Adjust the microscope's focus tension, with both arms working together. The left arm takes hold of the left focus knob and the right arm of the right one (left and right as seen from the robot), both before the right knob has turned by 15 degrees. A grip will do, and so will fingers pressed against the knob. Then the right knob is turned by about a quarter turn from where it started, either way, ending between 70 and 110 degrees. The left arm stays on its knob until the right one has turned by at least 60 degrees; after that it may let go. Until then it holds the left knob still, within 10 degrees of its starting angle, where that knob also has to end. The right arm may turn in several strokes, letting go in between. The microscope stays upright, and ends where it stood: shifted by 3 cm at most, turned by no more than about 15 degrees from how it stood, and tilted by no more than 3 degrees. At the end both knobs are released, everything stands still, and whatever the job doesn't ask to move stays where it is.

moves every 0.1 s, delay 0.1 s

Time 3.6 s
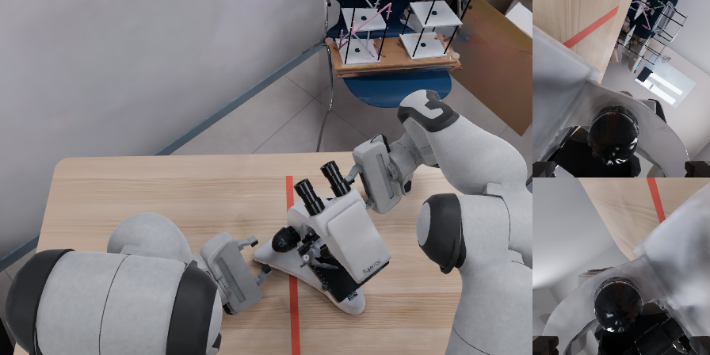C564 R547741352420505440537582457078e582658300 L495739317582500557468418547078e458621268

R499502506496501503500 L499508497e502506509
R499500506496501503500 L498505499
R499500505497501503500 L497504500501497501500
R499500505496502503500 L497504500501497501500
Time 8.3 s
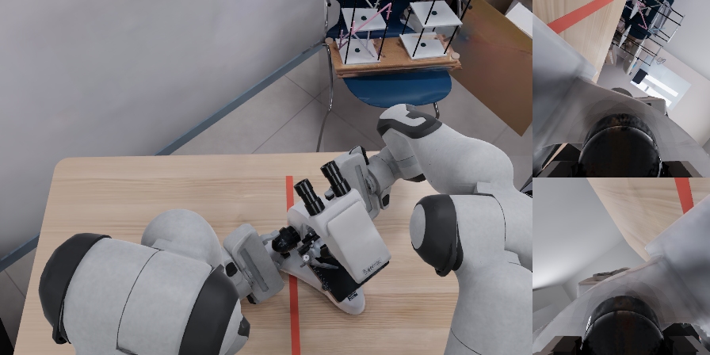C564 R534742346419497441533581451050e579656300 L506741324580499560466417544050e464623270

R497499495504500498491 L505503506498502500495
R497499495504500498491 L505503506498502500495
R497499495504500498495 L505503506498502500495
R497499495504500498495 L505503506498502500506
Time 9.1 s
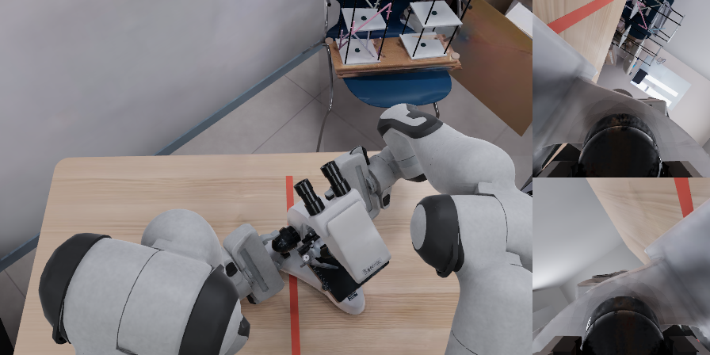C564 R534742346419499442533582453050e578655299 L506741324580499560466417544050e464623270

R497499494 L505503506
R497499494 L505503506
R497499494 L505503506
R497499494 L505503506
R497499494 L505503506
R497499494 L505503506
R497499494489499493500 L504503506
R497499494479499486500 L504503505
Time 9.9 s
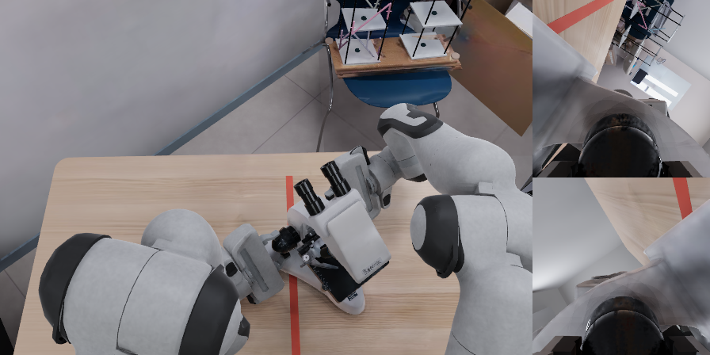C564 R534742346418500442534581453050e578654299 L506741324580499560466417544050e464623270

R497499494461499474500 L503502504
R497499494448499465500 L503502504499501500500
R497498495439499460500 L502502503
R496498495436499458500 L502501502
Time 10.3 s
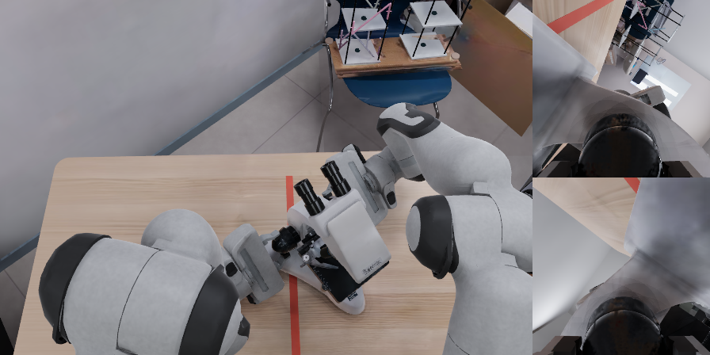C564 R534742345419502442552548429050e576653299 L506741324580499560466417544050e464623270

R496498495435500457500 L501501502
R496497496434501458500 L501501501
R498499498447501467500 L500500501500500500500
R499500499460501477500 L500500500
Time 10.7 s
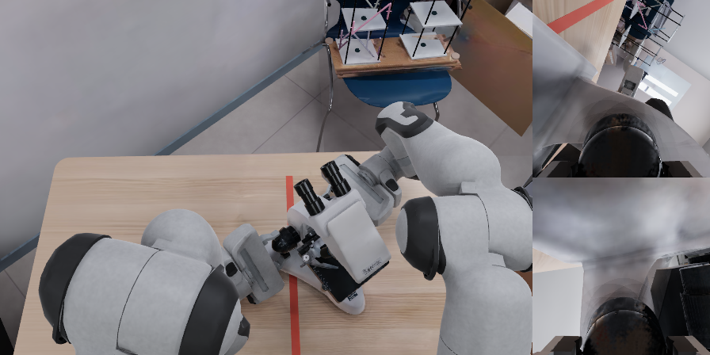C564 R534742345419504441556473422050e572653299 L506741324580499560466417544050e464623270

R500501500474501487500
R499501500483501494500
R499501500489501498500
R499501500492501500500
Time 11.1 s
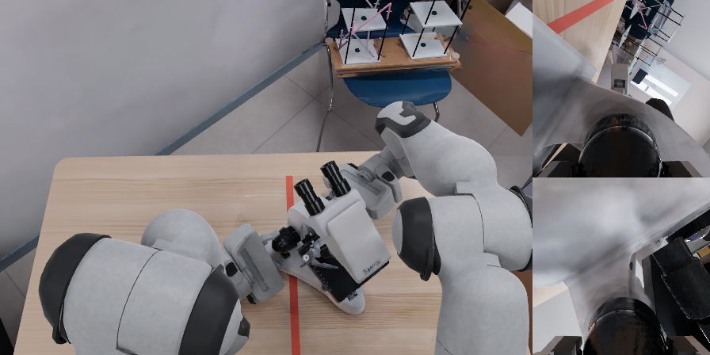C564 R534742345419504441548447430050e571653299 L506741324580499560466417544050e464623270

R499501500493501501500
R499501500494501501500
R499501500494501502500
R499501500494501502500
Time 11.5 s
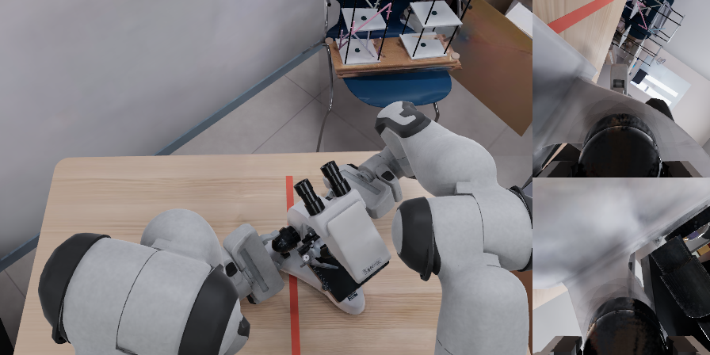C564 R534742345419504441548446431050e571653299 L506741324580499560465417544050e463623271

R499501500494501502500
R499501500494501502515 L500500500500500500522
R499501500494501502515 L500500500500500500522
R500502500495500501510 L500500500500500500515
R502504501497500500500
R504504502
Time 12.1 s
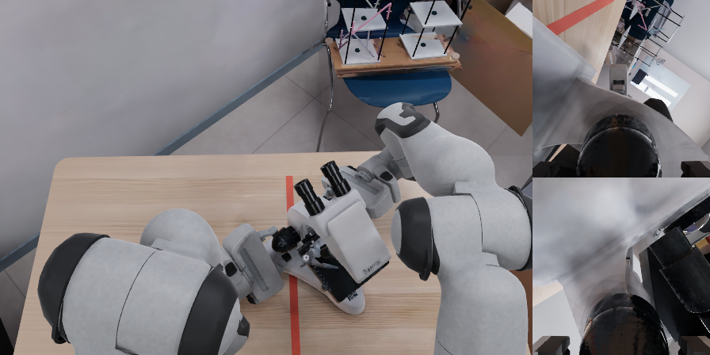C564 R533742344419501441548443433064e571653299 L506741324580499560465417544073e463623271

R504503503
R504502503
R504502503
R510502507 L495500496500500500507
R516502511 L490500492500500500507
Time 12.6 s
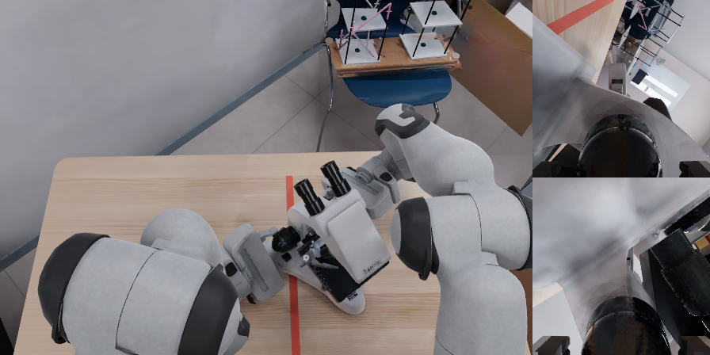C564 R533742344419500442548443433064e571654299 L506741324580499560465417544073e463623271

R523500517499499500505 L483500487500500500505
R527499521500499500505 L479499484
R528500522500499500505 L478498483
R526501520 L481497485
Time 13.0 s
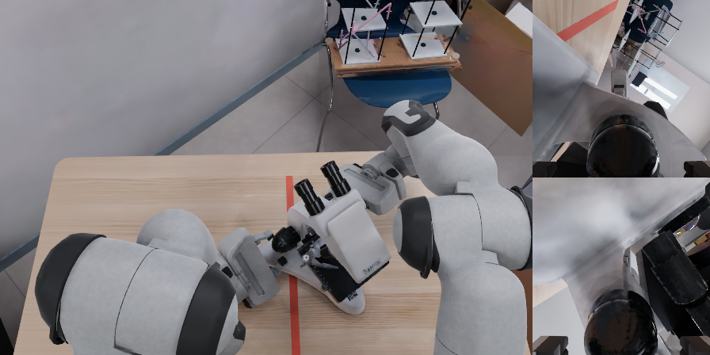C564 R538741347418500442547442433066e572655300 L503742322579499561465417544077e462623271

R522501516500498500512 L484496487
R519500513500497500512 L487495489
R516500511500497500506 L490495490501503500500
R515499510 L491494490
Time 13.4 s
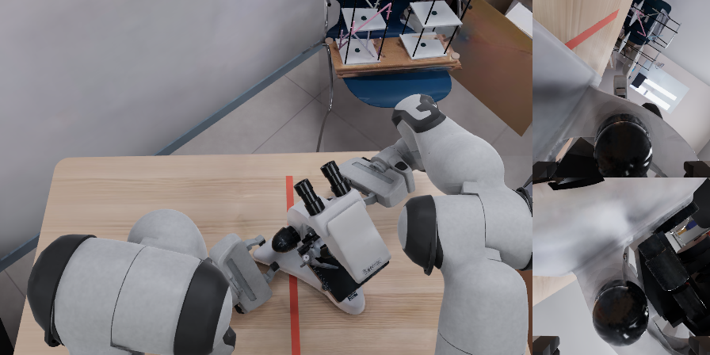C564 R542740351418499443547442433076e575658301 L499742319579500562465417544077e461623272

R515499509 L491494490
R515499509 L491493490
R516499508 L491493490
R514500507 L493493492
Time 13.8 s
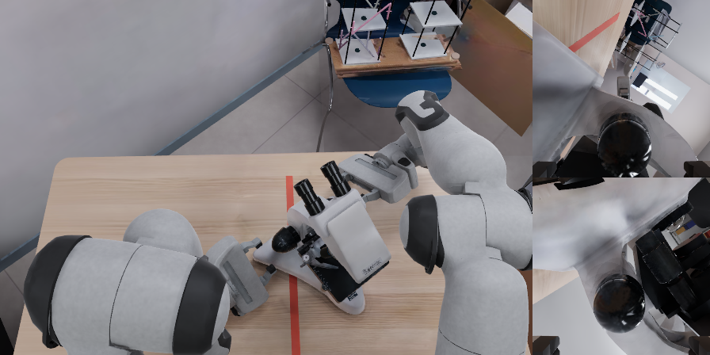C564 R544739353418499443547442433076e576659301 L497742318579500561466417544077e460623272

R512502505 L495493493
R510503504 L497493494
R509504503 L497493494
R509503502 L497493494
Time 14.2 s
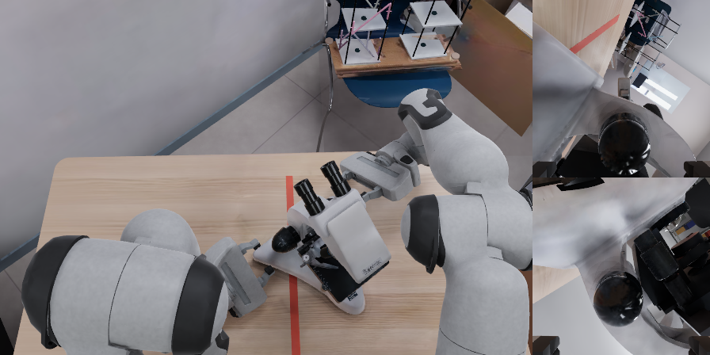C564 R545738354418499443547443433076e577659302 L496742317579500561466417544077e460623272

R509503502 L497493494
R509503503 L497493494
R509503503 L497493494
R509503503 L497493496
R509503503 L498494497
R509503502 L500494499
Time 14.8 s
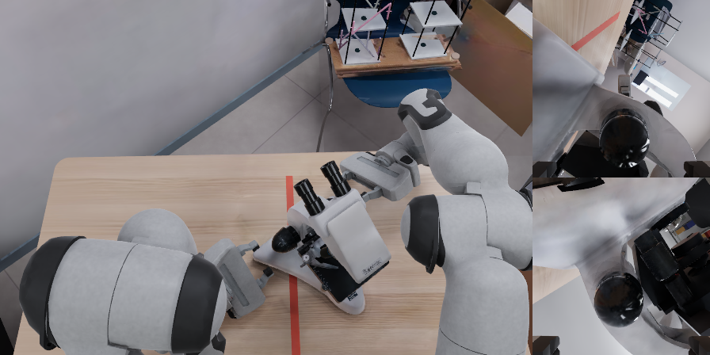C564 R545738354418499443547443433076e577660302 L495742316580500560466417545077e459623272

R508503502 L501494499
R506502501 L501494499
R504502500 L501495499
R503501499 L501495499
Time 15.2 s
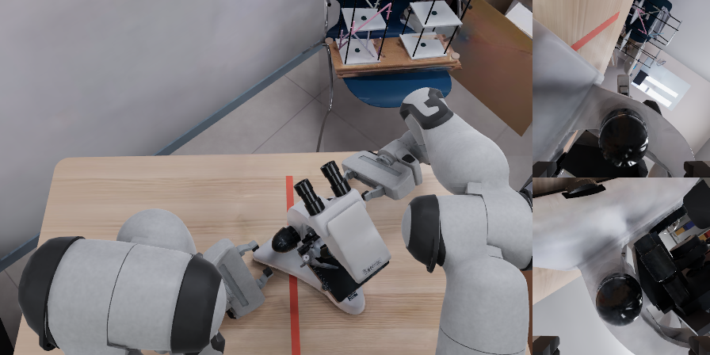C564 R547739355418499443547442433076e577661302 L495742316580500560466417544077e459623272

R503501499 L501495499
R503500499 L501495499
R502500499 L501495499
R502501499 L501495499
R502501499 L500496500
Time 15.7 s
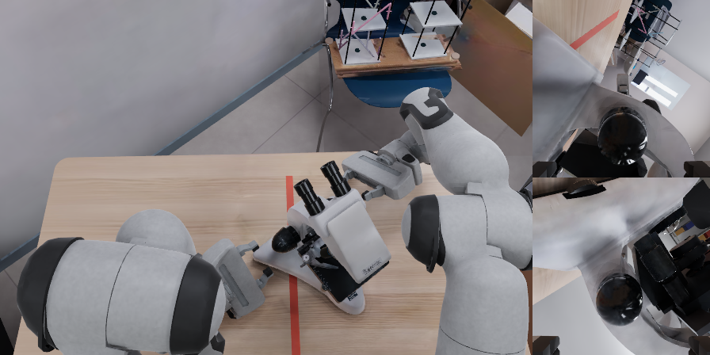C564 R547739355418499442547442433076e577661302 L495741316580499560466417544077e459623271

R502501499
R502501499
R502501499
R502500499
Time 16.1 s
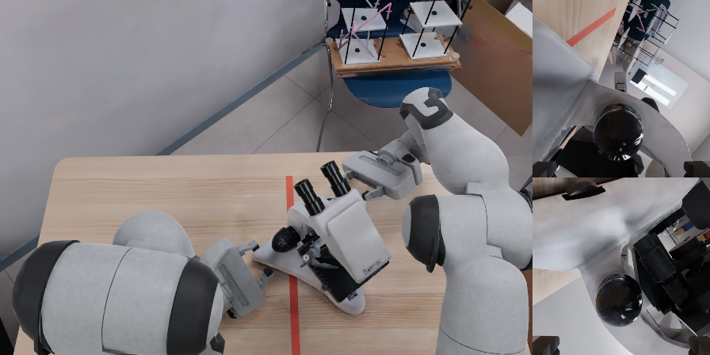C564 R547739355419500442548442434076e578661302 L495740316580498560466417544077e458622271

hold
hold
hold
hold
